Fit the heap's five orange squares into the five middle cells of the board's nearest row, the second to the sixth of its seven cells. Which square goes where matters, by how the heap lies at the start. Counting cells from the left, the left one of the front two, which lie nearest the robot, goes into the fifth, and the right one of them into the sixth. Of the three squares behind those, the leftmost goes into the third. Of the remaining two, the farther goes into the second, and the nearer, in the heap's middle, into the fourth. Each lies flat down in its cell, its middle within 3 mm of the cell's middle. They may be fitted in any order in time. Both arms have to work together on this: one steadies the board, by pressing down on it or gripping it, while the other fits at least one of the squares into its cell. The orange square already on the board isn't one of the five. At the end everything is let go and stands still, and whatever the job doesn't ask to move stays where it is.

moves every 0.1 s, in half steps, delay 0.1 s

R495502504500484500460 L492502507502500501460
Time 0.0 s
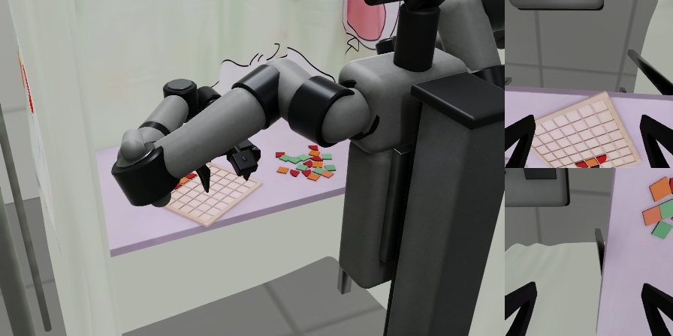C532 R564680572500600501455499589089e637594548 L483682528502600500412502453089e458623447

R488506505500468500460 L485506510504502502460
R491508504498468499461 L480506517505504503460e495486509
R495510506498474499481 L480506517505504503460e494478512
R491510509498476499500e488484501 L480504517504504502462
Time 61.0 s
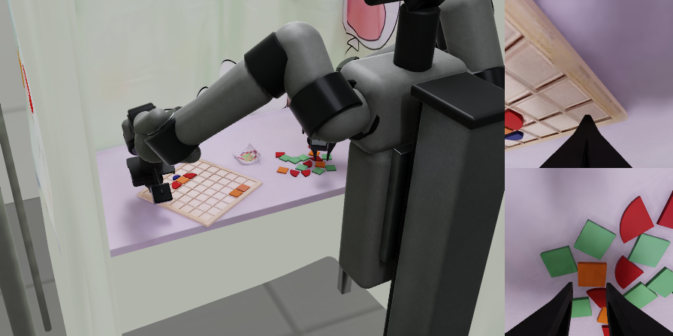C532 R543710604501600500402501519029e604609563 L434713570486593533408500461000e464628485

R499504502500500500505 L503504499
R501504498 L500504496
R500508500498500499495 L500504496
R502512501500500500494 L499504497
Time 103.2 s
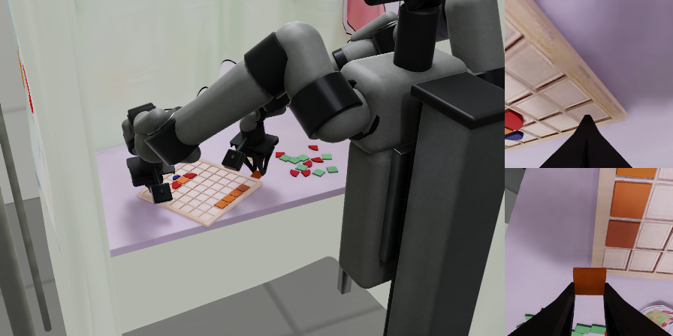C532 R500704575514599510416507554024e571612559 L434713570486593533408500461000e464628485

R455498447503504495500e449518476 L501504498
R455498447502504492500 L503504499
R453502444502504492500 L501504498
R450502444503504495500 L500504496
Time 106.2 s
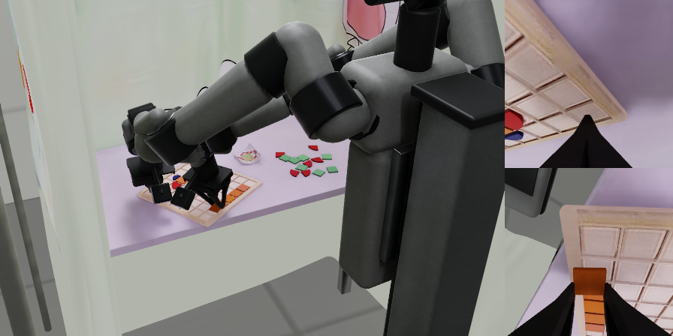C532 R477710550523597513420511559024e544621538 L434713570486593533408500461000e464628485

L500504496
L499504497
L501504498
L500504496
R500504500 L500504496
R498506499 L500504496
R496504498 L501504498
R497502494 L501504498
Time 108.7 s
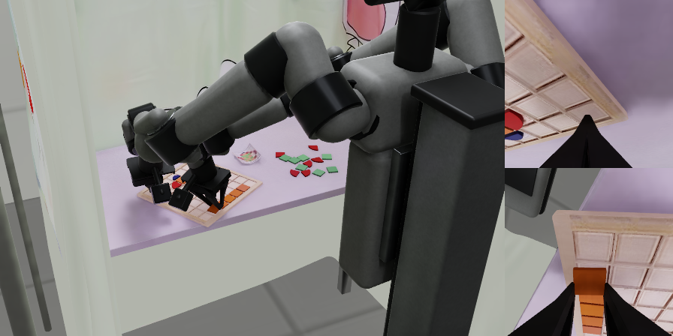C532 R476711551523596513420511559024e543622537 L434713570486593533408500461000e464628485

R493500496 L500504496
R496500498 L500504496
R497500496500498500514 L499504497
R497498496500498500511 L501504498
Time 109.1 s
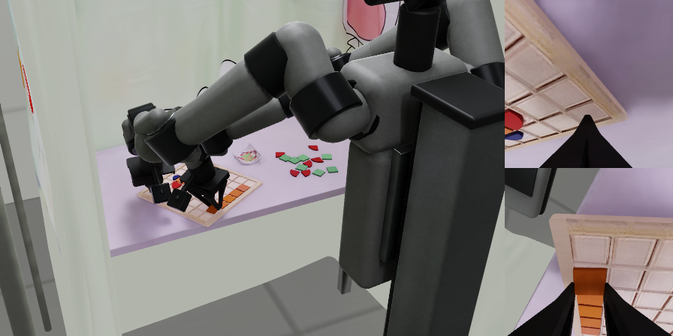C532 R476711550523596513420511559024e542622536 L434713570486593533408500461000e464628485

R497498496500498500507 L500504496
L500504496
L501504498
L501504498
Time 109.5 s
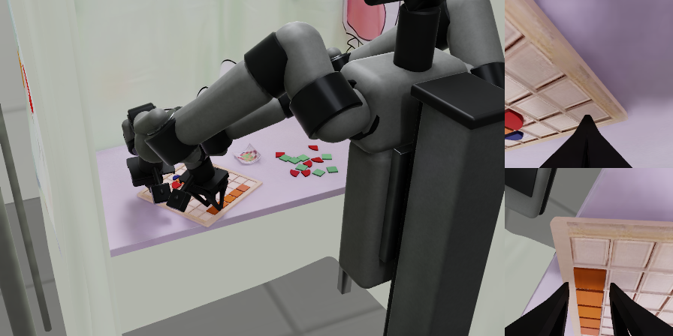C532 R475711550523596513420511559034e542622536 L434713570486593533408500461000e464628485

R500490500 L500504496
R500480500 L500504496
R501484503 L499504497
R506496505 L501504498
R512504506 L500504496
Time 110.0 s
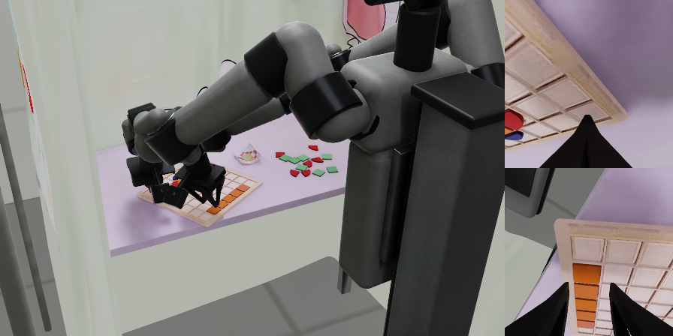C532 R473708549521597514418510557034e542620536 L434713570486593533408500461000e464628485

R509502505 L500504496
R507502504 L499504497
R507500504 L501504498
R505500503 L500504496
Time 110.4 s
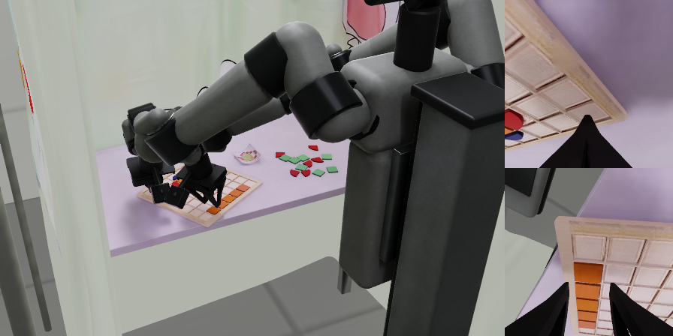C532 R474708549522597514418510557034e542620536 L434713570486593533408500461000e464628485

R504502502 L500504496
R500500500 L500504496
L501504498
L503504499
L501504498
L498504495
R500496500 L498494499
R500494500 L497486505502500501500
R500486500 L499480506
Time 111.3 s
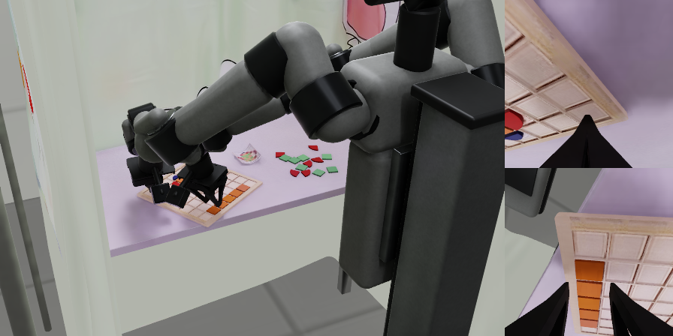C532 R474708550523596513419511558034e542620537 L434713570486594533408500461000e464628485

R502480501 L496476503
R503474504 L495466506
R502472505 L490458511
R500482504 L484460517
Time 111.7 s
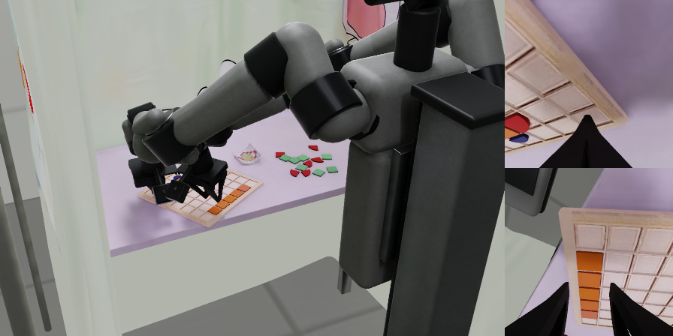C532 R475704549523596513419511558034e543618538 L436713568488594531408501461000e464627483

R503482504496500507523 L484460518504500505500
R509478500491500513523 L485458519504500505500
R512472511492500516513 L484452521506500505500
R514476516494502515500 L483454520506500505500
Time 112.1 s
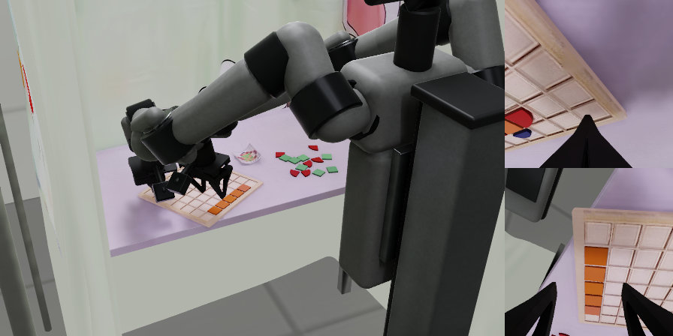C532 R475700547518598509418510556056e547616543 L436711567488595530408501461000e463626483

R509484514497502510500 L484460518504500505500
R507482508496500512524 L481458510505498503540
R505476503492498516524 L480452503507498504540
R508472506491500518513 L474450498506498505540
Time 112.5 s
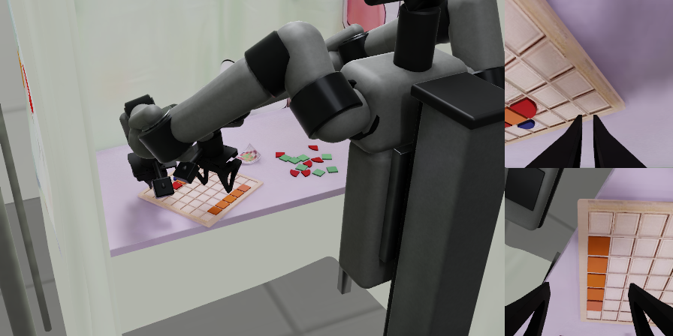C532 R477695548509599504417506556072e554615550 L436708567489595531408502462019e462625481

R511474513493502517500 L472452497503498506540
R507484508497500510500 L479460505504500505527
R503494508 L483462511506500505512
R497498505 L484462514506500505500
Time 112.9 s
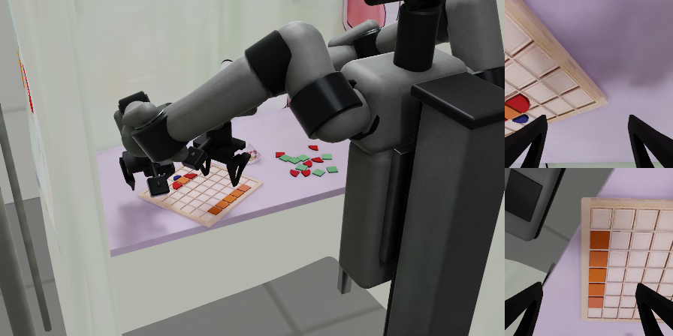C532 R479692549501600499417501556079e562615555 L434705563488595530408501461069e460622478

R496498503 L486462513507500504500
R495496502 L482464513506500505500
R496496503 L482462513506500505500
R496498503 L484462514507500504500
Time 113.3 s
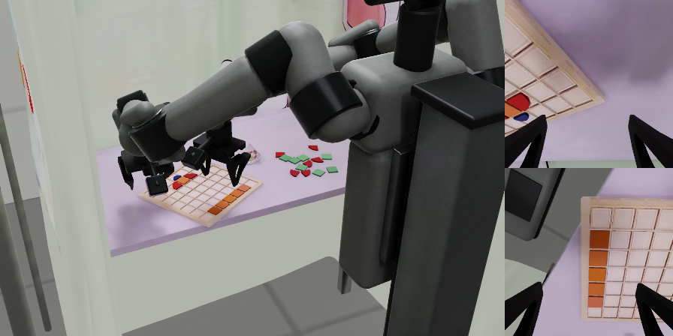C532 R479691549501600500417501556079e562615555 L434704562488595530408501461069e460621476

L484460514507500504500
L484460514507500504500
L485460515507500504500
L487462516507500504500
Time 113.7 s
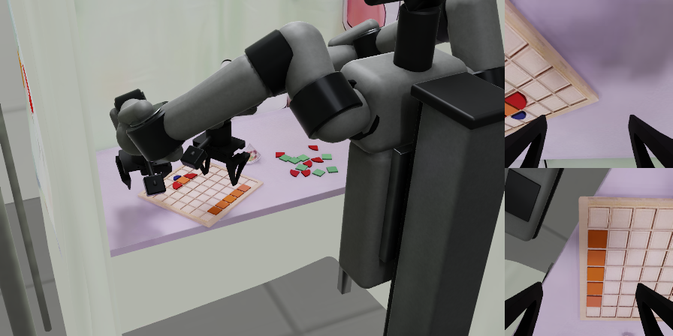C532 R479691549501600500417501556079e562615555 L433702560488595530408501461069e459620475

L485462515507500504500
L485462515506500505500
L486464518506500505500
L489468521507500504500
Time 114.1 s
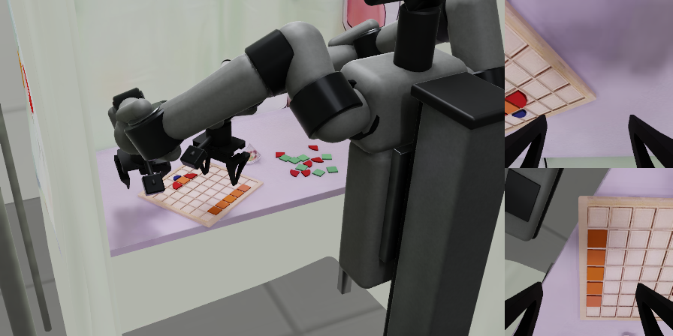C532 R479691549501600500417501556079e562615555 L432701559488595530408501461069e459619474

L487470520507500504500
L487470520507500504500
L487470520506500505500
L491474518
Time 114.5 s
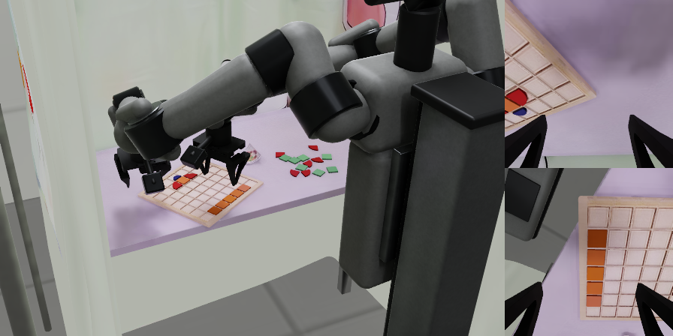C532 R479691549501600500417501556079e562615555 L432701560488594530408501461069e459619473

L494484511
L495494504
L496496503
L496496503
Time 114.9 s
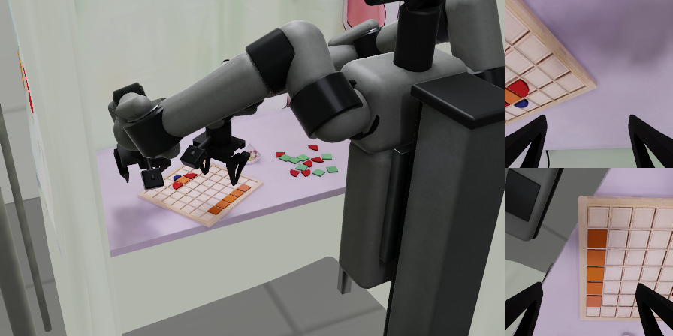C532 R479691549501600500417501556079e562615555 L432698561487594532407500462069e459618474

L496498503
L496496503
hold
hold
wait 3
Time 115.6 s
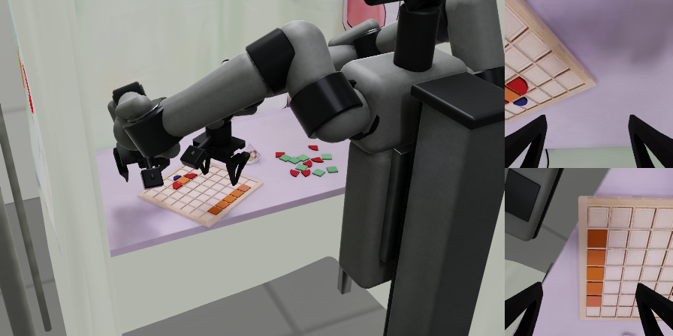C532 R479691549501600500417501556079e562615555 L432698561487594532408500462069e459618474

hold
hold
hold
hold
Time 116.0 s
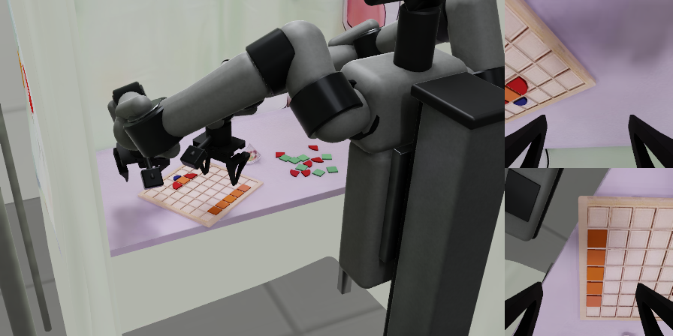C532 R479691549501600500417501556079e562615555 L432698561487594532408500462069e459618474

hold
hold
hold
hold
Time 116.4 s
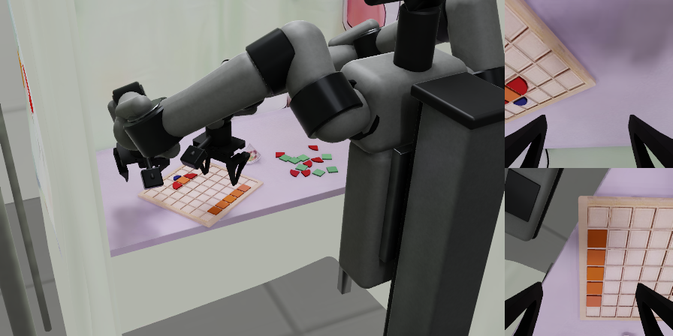C532 R479691549501600500417501556079e562615555 L432698561487594532408500462069e459618474

hold
hold
hold
hold
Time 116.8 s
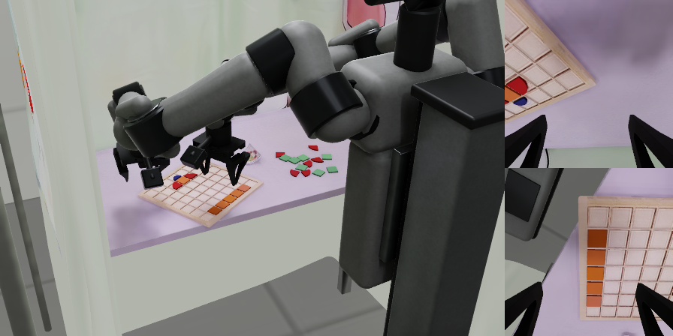C532 R479691549501600500417501556079e562615555 L432698561487594532408500462069e459618474

done
